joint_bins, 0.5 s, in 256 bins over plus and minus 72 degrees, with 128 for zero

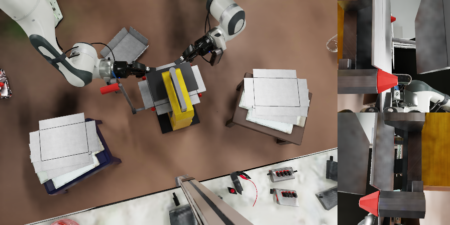R joints 17 33 14 -125 133 109 -82, 486 -23 171, 27 96 4, 4 3 -100, 3. L joints -15 25 -12 -137 -135 106 82, 474 91 171, 37 -93 1, -2 0 100, 3. Camera 872 -43 1078, -20 5 -98, 23 97 0

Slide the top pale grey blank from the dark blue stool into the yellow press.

128 127 128 128 128 129 128 120 128 126 128 127 127 130 127 122
